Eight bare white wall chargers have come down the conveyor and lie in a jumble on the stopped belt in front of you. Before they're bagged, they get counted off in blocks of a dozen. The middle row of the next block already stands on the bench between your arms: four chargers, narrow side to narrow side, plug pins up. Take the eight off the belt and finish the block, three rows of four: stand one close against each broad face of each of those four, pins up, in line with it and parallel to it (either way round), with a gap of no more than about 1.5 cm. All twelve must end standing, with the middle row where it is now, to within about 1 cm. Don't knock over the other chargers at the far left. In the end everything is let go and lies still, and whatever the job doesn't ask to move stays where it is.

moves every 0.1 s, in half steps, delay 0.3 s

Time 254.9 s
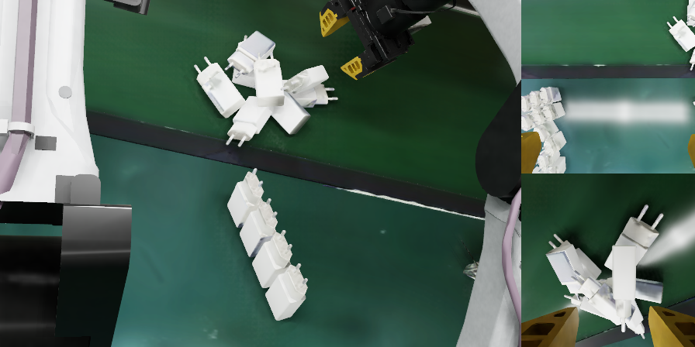C552 R567647414473593523560535428044 L485602369503589546600500494094

R494512501
R494510503
R494510503
R494510503
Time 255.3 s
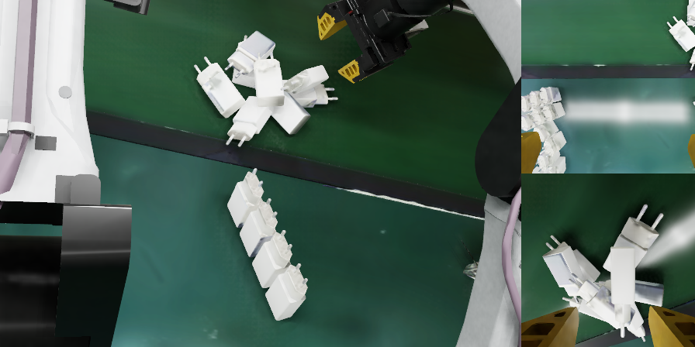C552 R567648414472593523559535428044 L485602369503589546600500494094

R494510503
R496508500
R496506498
R498502500
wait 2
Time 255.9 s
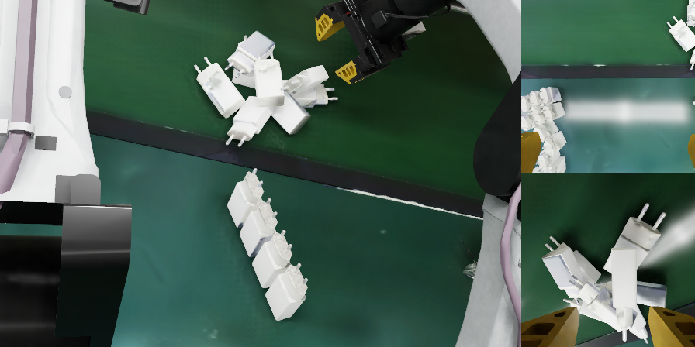C552 R566649415471593522558536427044 L485602369503589546600500494094

hold
R496516500
R492534503
R496532498
R496532496
R498528498498500500500
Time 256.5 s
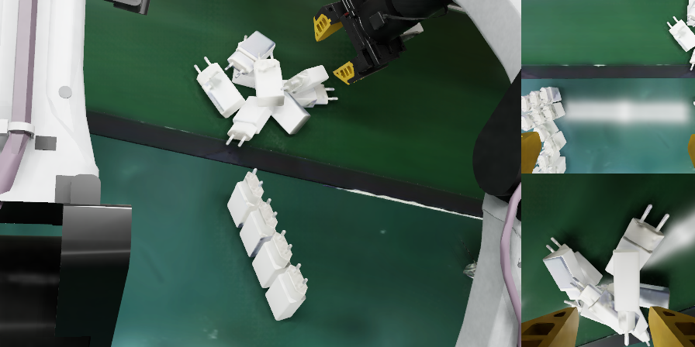C552 R566651415471593523558536427044 L485602369503589546600500494094

R498530498
R498528498498498502500
R498518498
R498514498
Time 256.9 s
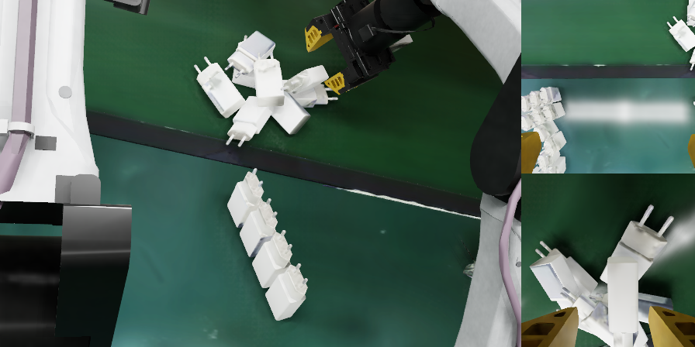C552 R565656415471593523558536427044 L485602369503589546600500494094

R498514500
R498518500
R498520500
R498518498
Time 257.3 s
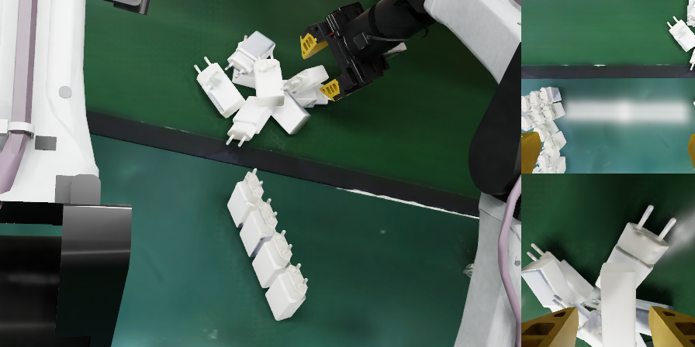C552 R564659415470593522558537427044 L485602369503589546600500494094

R500512498
R500506498
hold
hold
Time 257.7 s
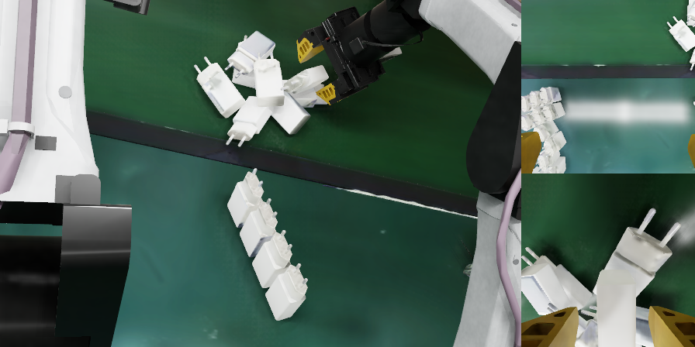C552 R564662416470593522558536427044 L485602369503589546600500494094

hold
R500502500500500500460
R502504500500500498460
R502482502502500500479 L508502499502500496500
R504460502504500500481 L516504498501502494500
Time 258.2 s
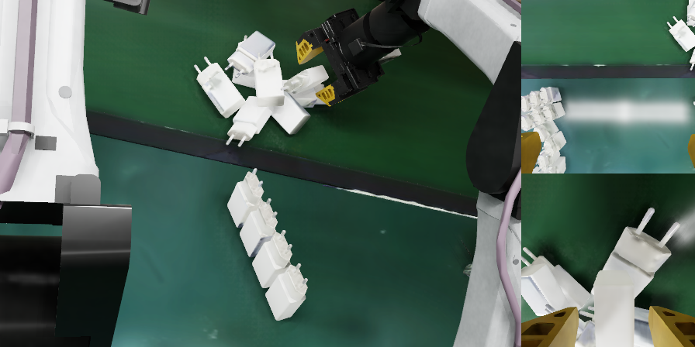C552 R564662415470593522558536427033 L485602369503589546600500494094

R507432493506502501481 L544516497502504486480
R511404489508502501481 L570522496506506477480
R511404495510502503490 L561516491506504477491
R508390499515506508490 L565514489506502477481
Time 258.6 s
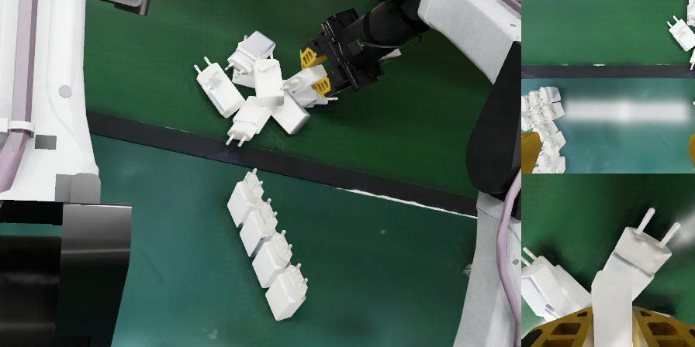C552 R564662415470593521558536427019 L486603369503589546600499494089

R504380500518508516490 L576518492506504477481
R501374490516512520490 L589526490503504473491
R503392494516510516490 L561518489500500480500
R500410478510512521490 L559518489500500480500
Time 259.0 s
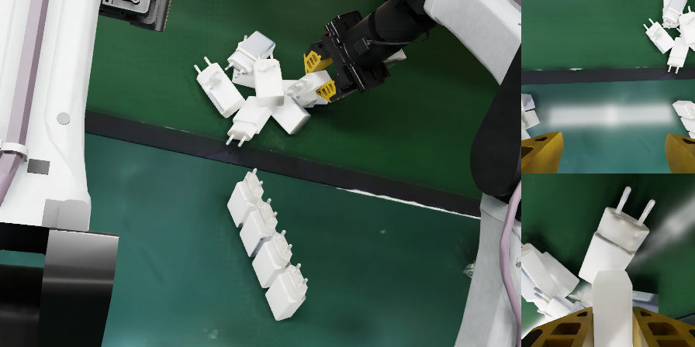C552 R564659411470594517558532425019 L496607370512587548599491490060

R492426461505514526490 L568518492504500477500
R483428452505516530490 L583526489503502475500
R489428469507514525490 L559518487500500480500
R476436462507516527490 L559518489498500480500
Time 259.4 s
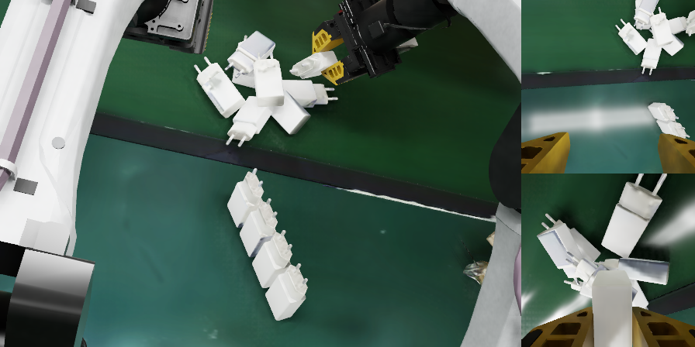C552 R562649408463590521552540424019 L507611370521585549598483486056

R460454452508518531490 L568520494502500478500
R459464442502516532490 L570522492502502478500
R453462437500516532490 L553524490500502478500
R454460445502516532490 L542520495500502478500
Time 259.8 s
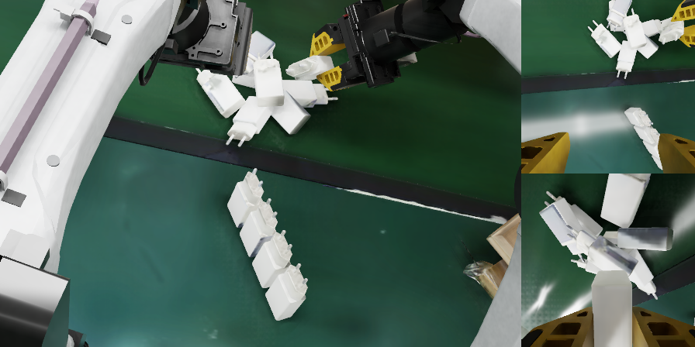C552 R559646403454585525541546421019 L518615370530581550595475483056

R458462446499516530490 L536516496500502480500
R467462457499514526490 L529512493500504482500
R474462465501512524490 L523510493500504484500
R479462472502512522490 L520508496501504488500
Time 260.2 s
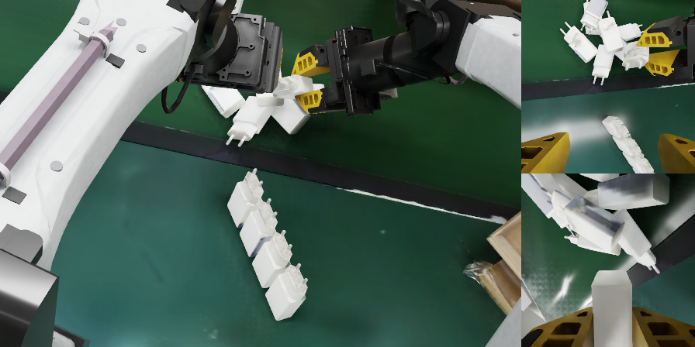C552 R552647394444578529529550418019 L526619371538577551592466481056

R481460474502510520490 L518506496499504490500
R483460478504508518490 L516506496499504490500
R484460482504508518490 L514508496499504490500
R486460483506506515490 L514510496499504492500
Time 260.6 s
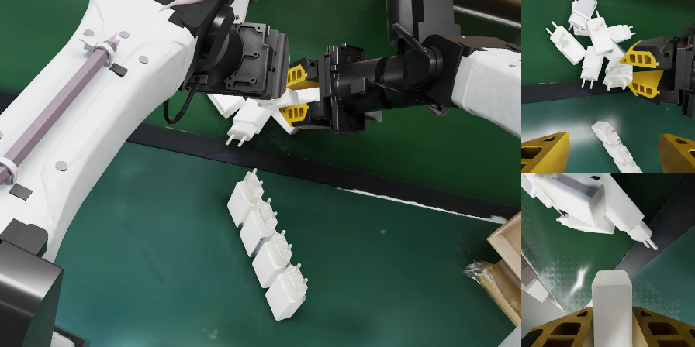C552 R548647388439573531518551416019 L529622372543574551590461480056

R488462485506506513490 L512508497499502494500
R491460487506504513490 L510508499497502494500
R491460487506506513490 L512510499
R493462491507504511490 L510510497
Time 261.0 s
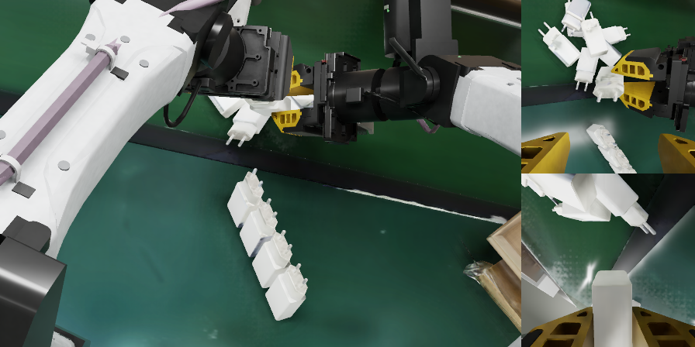C552 R546647386436569533512551415019 L530622372546572551589459479056

R495462492507502509490 L510510497
R498462496507500507490 L508510495
R498462498509500505490 L508508495
R498462498509500505490 L508508495
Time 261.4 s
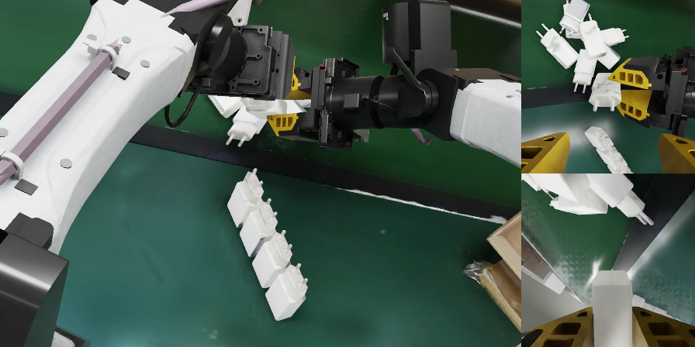C552 R545647384434567534508551414019 L531623373547572552588458479056

R500462498509500505490 L508506495
R498468500508500503490 L508506495
R498482500 L506504497
R500494500
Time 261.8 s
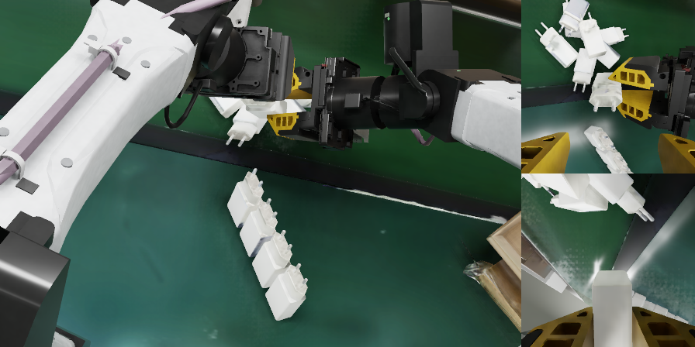C552 R544645384433566535507552415019 L531623373547572551588457479056

hold
hold
hold
L505512509
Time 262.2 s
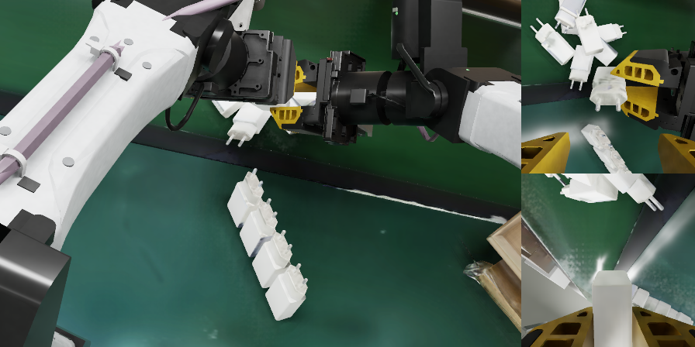C552 R544642384432564536506554416019 L532624372548572550587456479056

L512524517
L509524511
L507526509498502502500
L506520513
L506522513
L505522509
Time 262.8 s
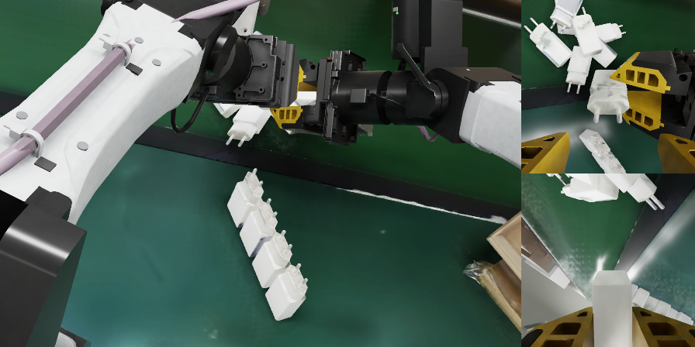C552 R544642384432564536506554416019 L534627374549572550587456478056

L503512506
L505508508
L505510508
L505514509
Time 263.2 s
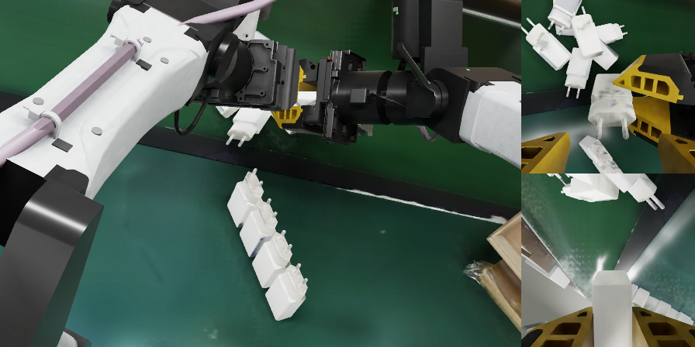C552 R544642384432564536506554416020 L535630376549572549587456478056

L503514508
L501510506
L498506504
L496504504
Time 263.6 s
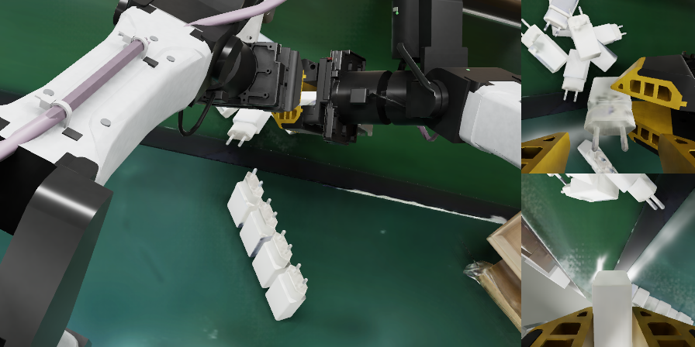C552 R544642384432564536506554416020 L537632378550571549587456477056

L496504504
L496504502
L496502502
L496502502
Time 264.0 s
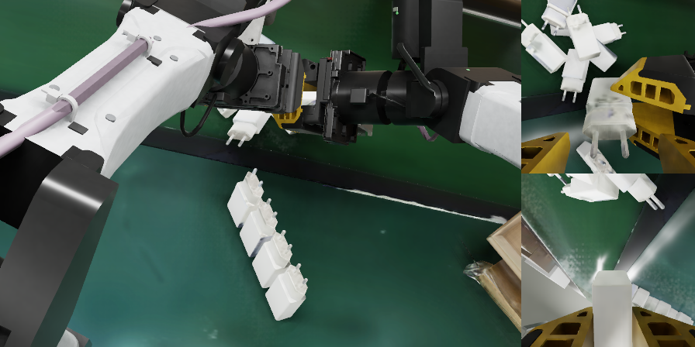C552 R544642384432564536506554416020 L537632378550571549586456477056

L496500502
hold
hold
hold
hold
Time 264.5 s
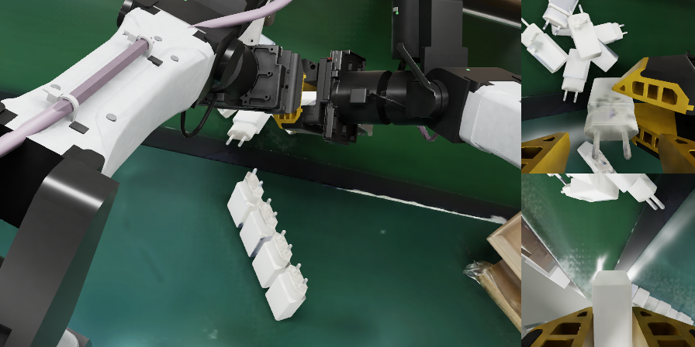C552 R544642384432564536506554416020 L537633378549572549587456477056

L500500502500500502460
L500500502500500502460
R500500500500500500519 L500498502500502502466
R500500500500500500519 L500496502502502502479
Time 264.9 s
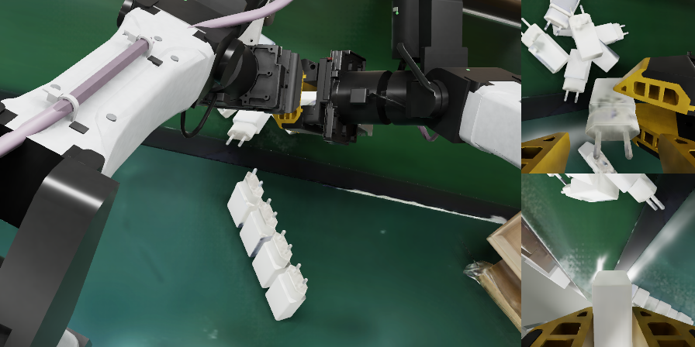C552 R544642384432564536506554416020 L537633378549572549587456477045

R500500502500500500515 L500498502502500502479
L500492500502502500479
L500492500
L500492500
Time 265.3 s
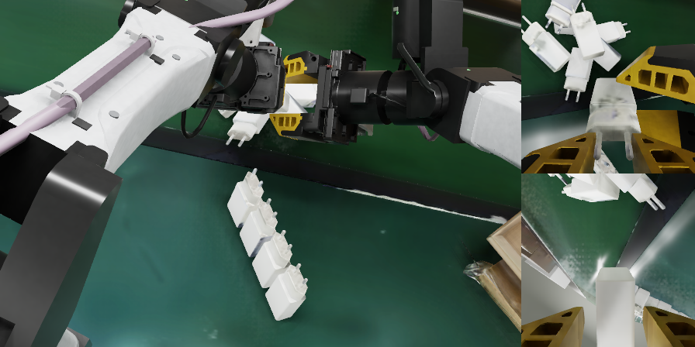C552 R544642384432564537506554416037 L537634378548573549587457478021

R506496501 L504482500504506502490
R514490500 L506474497504510502490
R530474495502498496500 L504454485505520509490
R541458491505494493500 L505436475504530514490
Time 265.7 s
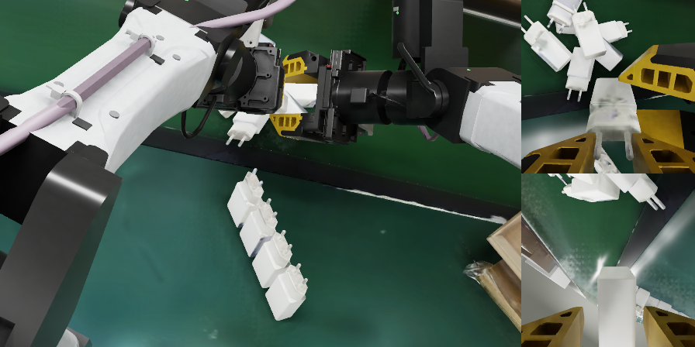C552 R544642384432564537506554416037 L536634378547573549588458478021

R543450503513486487507 L504428461504536520490
R536448514518476478507 L503426455506540521490
R521464524521468472500 L500436450507542523490
R516482532520464466500 L498442450507542525490
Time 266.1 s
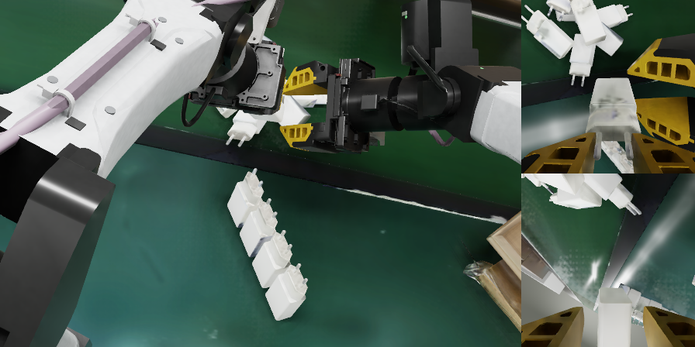C552 R548642380435568533509550414039 L535630373545579541589464472021

R514504539518464462500 L496450450505542526490
R514514537516462460500 L494458450505542526490
R516510538516462460500 L492476451503542526490
R512506539516462460500 L492490449501540528490
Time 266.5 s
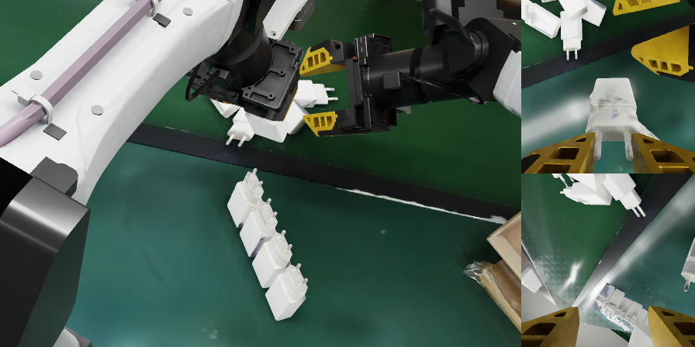C552 R551635381440575528528552419043 L534621362541587528586474455021

R512506539518460460500 L490506447501540528490
R512508537516462460500 L488516445501540528490
R514510537514462460500 L486530443499538528490
R514510537514462460500 L483544439499538528490
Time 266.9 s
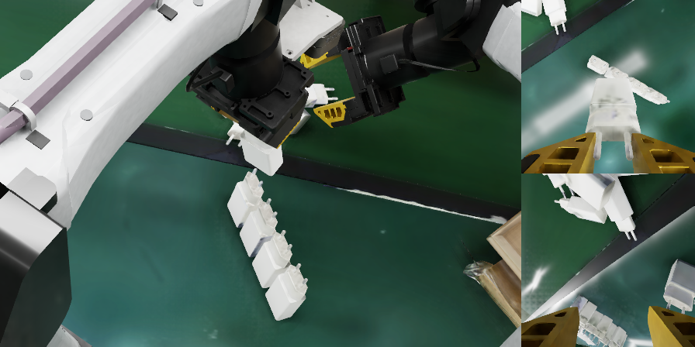C552 R554636385450584521551548429043 L533618352533593517577485437021

R516512536513462458505 L481562442495536531490
R516514534513462458505 L482572448493534531490
R516512534511464458500 L492580465493532531490
R518512534510466461500 L500586480493530529490
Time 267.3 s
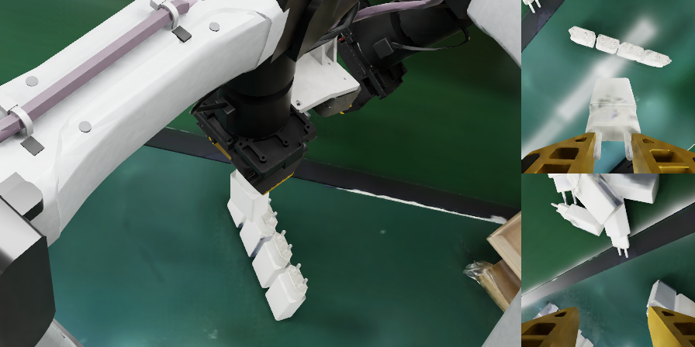C552 R555636389462591518571541443045 L532623342521597509563493422021

R515512528509474469500 L503566494496522523490
R515514527509476469500 L504566502496516521490
R515512525505476469500 L511560507498514514490
R513512525505478471500 L511562505496512515490
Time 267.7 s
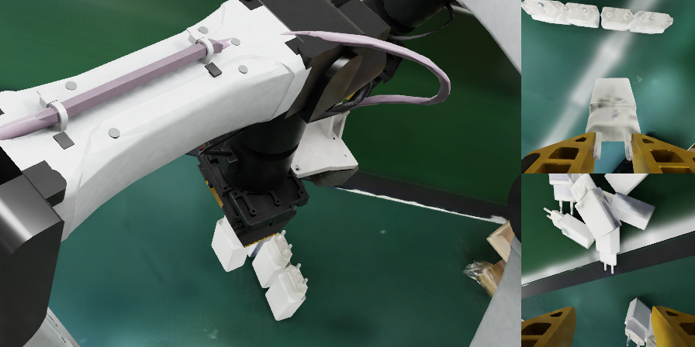C552 R556636392476595518586530459048 L533635336508600502548498412021

R510514521504484479500 L502544500495508513490
R513514523503480473500 L498530498497504508490
R513512529504474467500 L500524500
R514514535508468461500 L498522498
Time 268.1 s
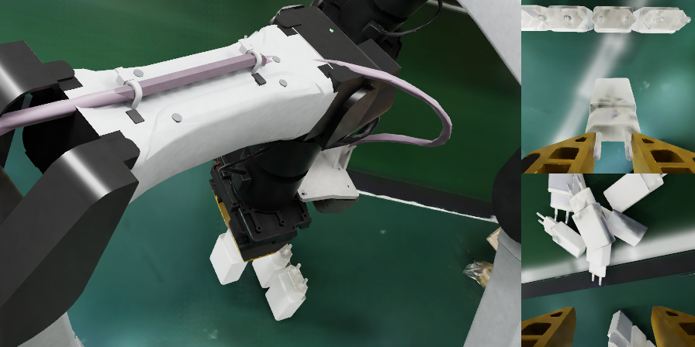C552 R557636395485597520593521470048 L535644337502600500541500409021

R518516532508466459500 L495518494
R517514524504476467500 L493514495
R517512524504478467500 L493514495
R517512524505478469500 L494512497
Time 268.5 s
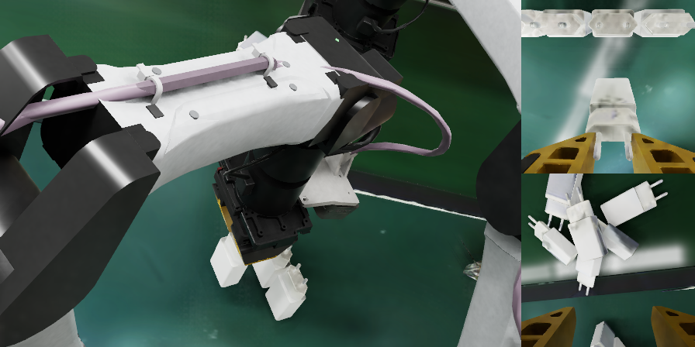C552 R558636398495597523598509483048 L536646338501600500540500409021

R515514525502478468500 L494512497
R515514525504474465500 L496510496
R515514527506472461500 L498508498
R515512523504476467500 L498504498
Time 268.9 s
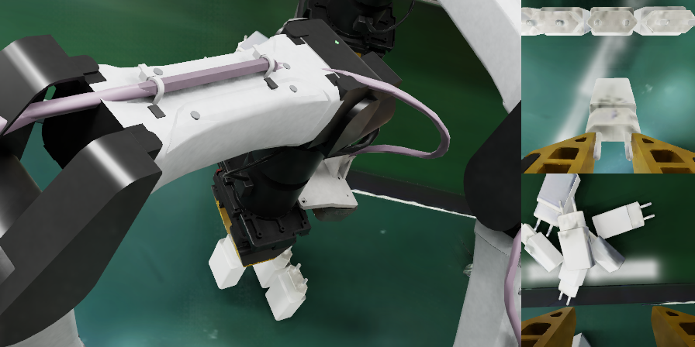C552 R559637400504596526600497493048 L536646338500600500540500408021

R512514521503484473500
R510516515500490482500
R508518513499496488500
R505520511497498490500
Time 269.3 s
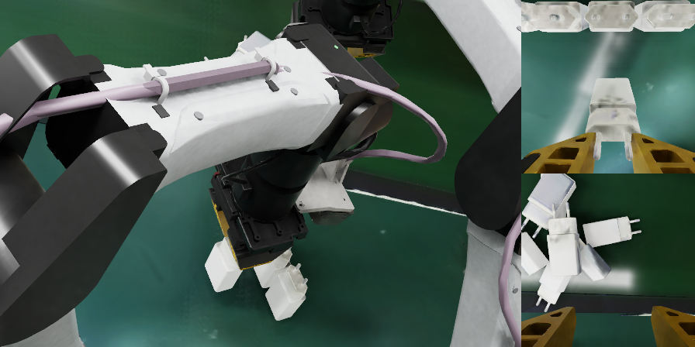C552 R560636402515594531598482507048 L535647337499600499540500408021

R503520512497498492500
R501520510497498494500
R501512508
R501502506
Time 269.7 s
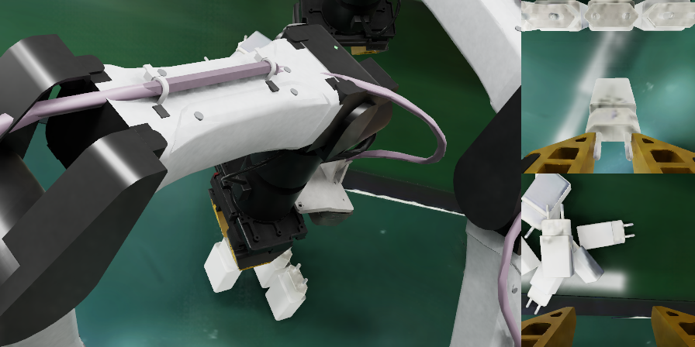C552 R561636403518593532597478510048 L535647337499600499540500408021

R499496506
R498496504
hold
hold
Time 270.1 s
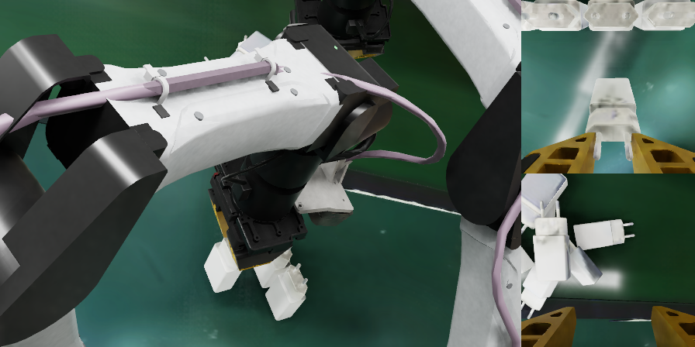C552 R561639404520593531596476511048 L535648337499600499540500408021

hold
L513506507502502498490
L526512513
L532520515
L530524513
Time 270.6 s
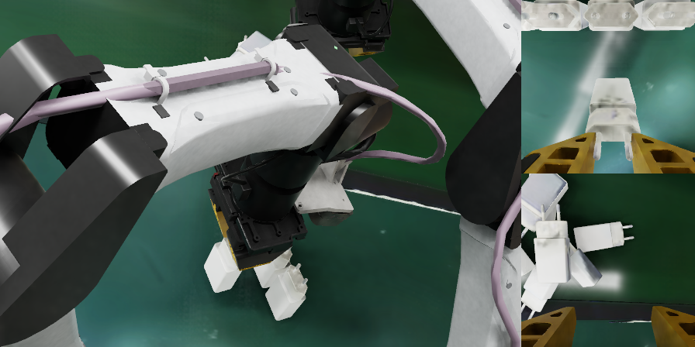C552 R561638404520593532596476511048 L536648337499600500540500408021

L528516513
L523508511
L523504511
L524504513
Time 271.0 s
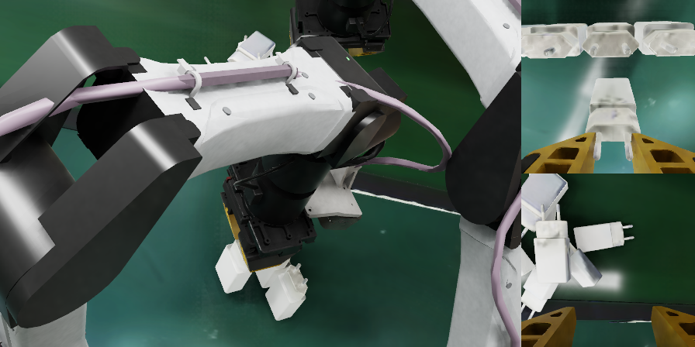C552 R561638404520593532596476511048 L539651339499600500538500408021

L526502515
L524500513
L522500514
L522500514503498494490
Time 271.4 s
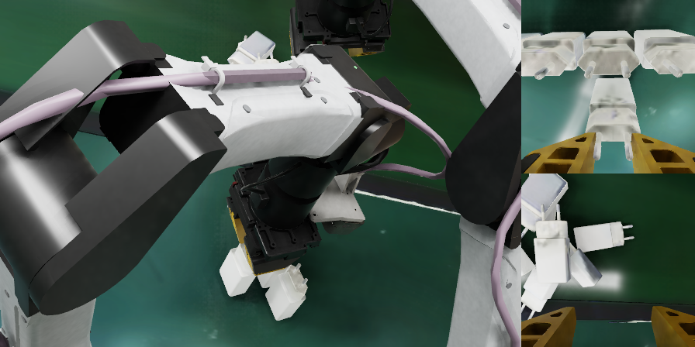C552 R561638404520593532596476511048 L541654340498600499538500408021

L517498512
L513496507
L509496505
L509496505
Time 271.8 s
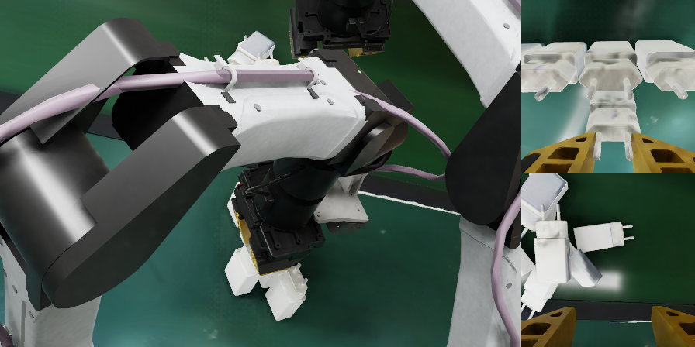C552 R561638404520593532596476511048 L543655341499600500538500408021

L509496505
L509496505
L509496505
L509496505
L507494505
L504496504
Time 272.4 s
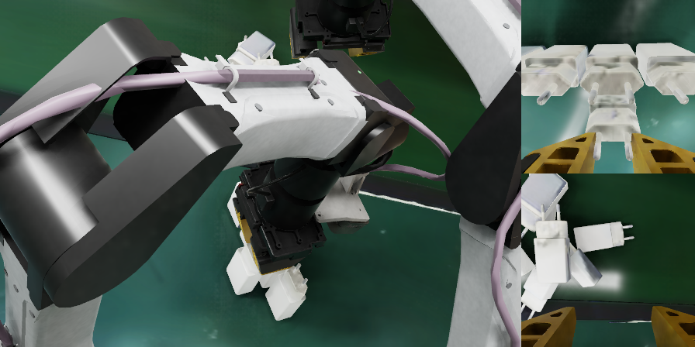C552 R561638404520593532596476511048 L543656341499600500538500408021

hold
hold
hold
L500504498
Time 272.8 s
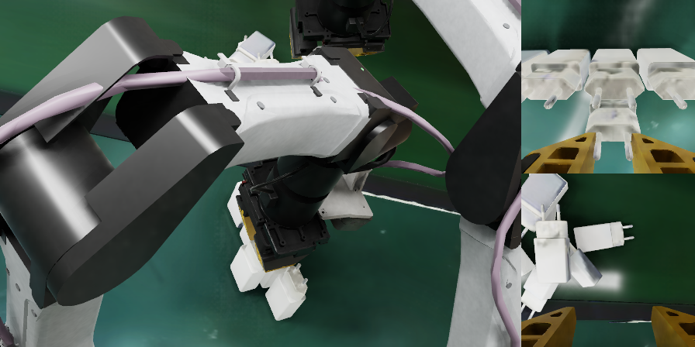C552 R561638404520593532596476511048 L544655342500600501539501408021

L502508498
L500508498498502502523
L495508494498502502523
L495506494498502502518
L495504494
L495504494
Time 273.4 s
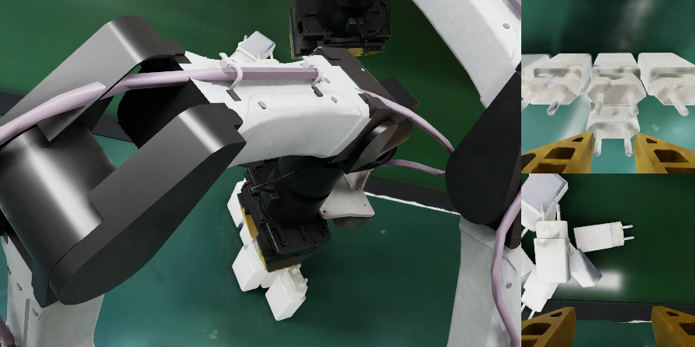C552 R561638404520593532596476511048 L545655342501600501539501408033

L495504494
L498488496500502500500
L500472500502502498500
L496450502506498495500
L492432505507496493500
L471430507513484489505
L453436509517472486505
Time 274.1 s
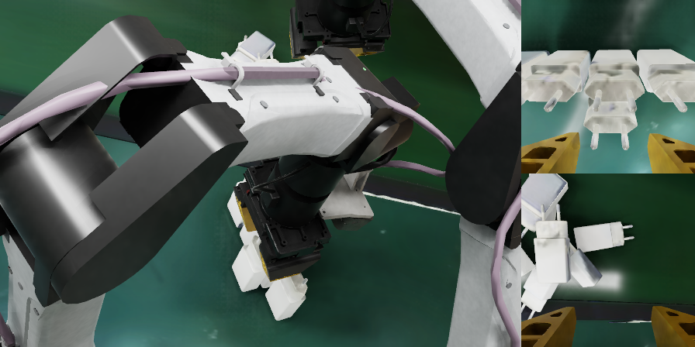C552 R561638404520593532596476511048 L544654342500600500539500408043

L432444518517462486500
L416458521513458489500
L422476519509464495500
L428472524508468495500
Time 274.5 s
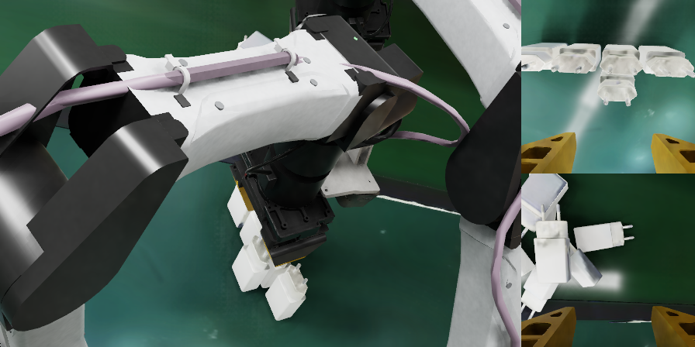C552 R561638404520593532596476511048 L541644343506600506545503411047

L433464530506472495500
L434456538507472493500
R487502506500502500500 L445444548511474491500
R473504511 L450436556513474489500
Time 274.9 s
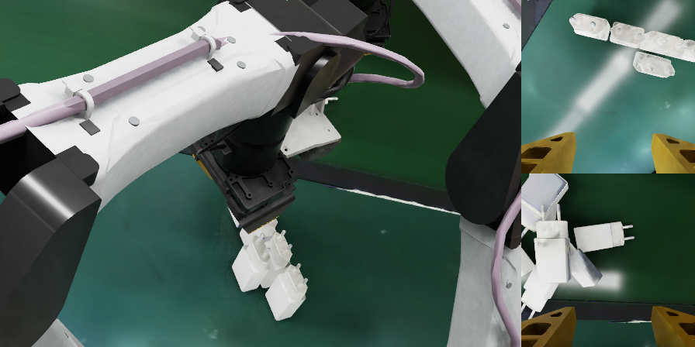C552 R561638404520593532596476511048 L532639346510599513560505420047

R465506512502504500500 L454438555511474489500
R461514508 L454446555509474489500
R461516510 L454456557505474489500
R463518512 L454464555503474492500
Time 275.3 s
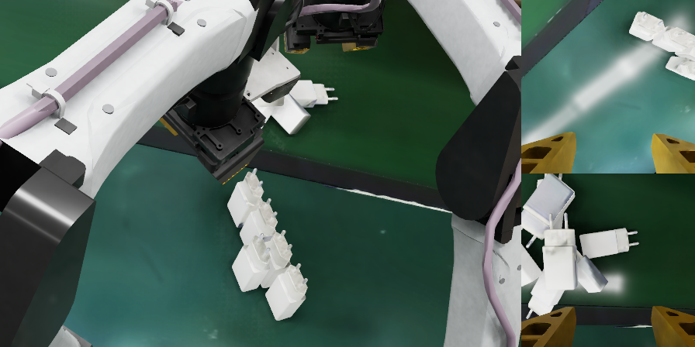C552 R558639406519593533597477510048 L520631356510598520575506435047

R471522511 L459464549505476491500
R479524508499504494500 L466464538507478491500
R487520506497502494500 L473468529507480491500
R492516503499502494500 L478474523505482491500
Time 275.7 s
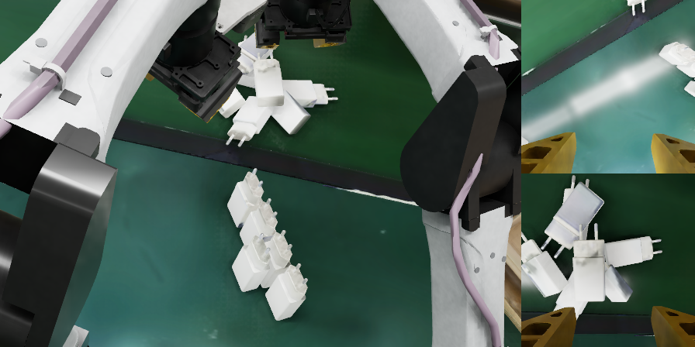C552 R550642409518593533597478510048 L513624366511596525585504448047

R500516502499502494500 L484482516501484492500
R506516501501502494500 L487488509501488494500
R508520503501502494500 L491492505499490494500
R512526499499502492500 L492492503500492496500
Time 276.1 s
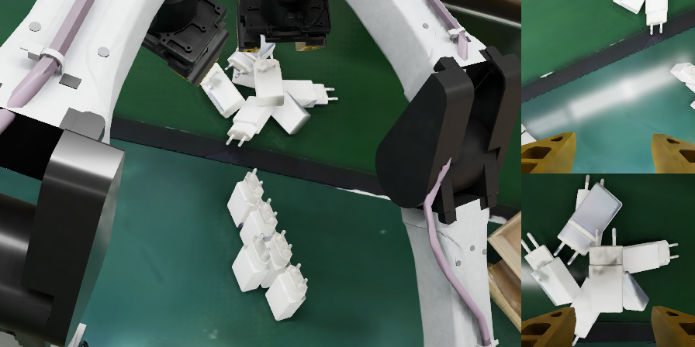C552 R546646410518593532597478511048 L509619371511595530590504456047

R513526494497502492500 L492492505502492496500
R513520494497502492500 L492492503502494496500
R515518494497502492500 L492494503500494496500
R515518494497502492500 L494494503500494498500
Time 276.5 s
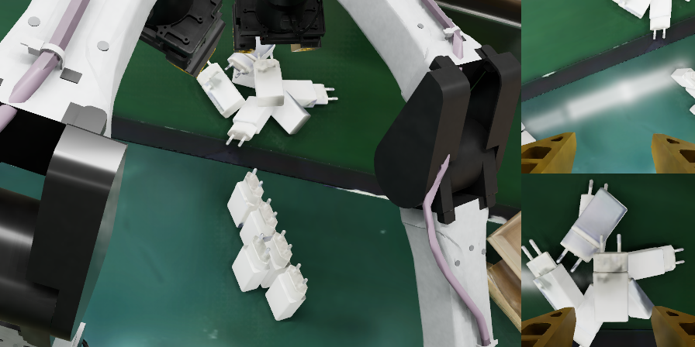C552 R545648411518593533597478510048 L508618372511594531591502459047

R515518494497502492500 L494494503
R515512494497502492500 L494494501
R515510494497502492500 L494496501
R515510494497502494500 L496498500
